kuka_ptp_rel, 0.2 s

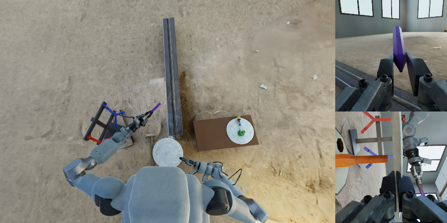R joints -89 45 2 84 -96 27 60, 209 -93 241, 38 93 2, 0 -2 100, 3. L joints 39 -37 36 -81 -57 -46 20, 515 103 374, 63 -76 17, -77 -64 0, 16. Camera 79 -26 1516, 36 1 -93, 0 -100 -1

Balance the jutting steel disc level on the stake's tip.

R: PTP_REL {A1 0.21, A2 0.21, A3 -0.26, A4 -0.85, A5 -0.41, A6 -0.20, A7 0.63}
R: GRIP(0.0)
L: GRIP(0.0)
